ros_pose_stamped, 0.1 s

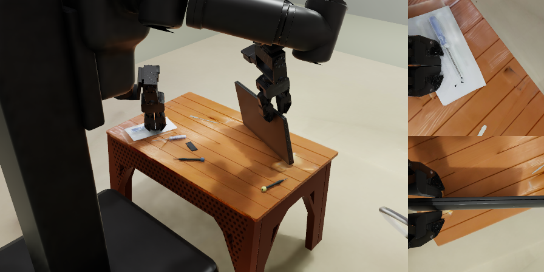R 441 -220 168, 36 8 -93, 87 -38 31, 25. L 300 200 17, 23 25 -94, 74 -68 0, 2. Camera -545 -827 800, 62 58 -53, 68 -74 0
right_pose: {position: {x: 0.4414, y: -0.2204, z: 0.1684}, orientation: {x: 0.811, y: 0.554, z: 0.172, w: 0.071}}
right_gripper: {position: 0.0249}
left_pose: {position: {x: 0.3000, y: 0.1997, z: 0.0170}, orientation: {x: -0.902, y: -0.395, z: -0.158, w: 0.071}}
left_gripper: {position: 0.0025}

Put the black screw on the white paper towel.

right_pose: {position: {x: 0.4417, y: -0.2205, z: 0.1685}, orientation: {x: 0.811, y: 0.554, z: 0.172, w: 0.071}}
right_gripper: {position: 0.0182}
left_pose: {position: {x: 0.3015, y: 0.1976, z: 0.0170}, orientation: {x: -0.902, y: -0.395, z: -0.160, w: 0.069}}
left_gripper: {position: 0.0000}
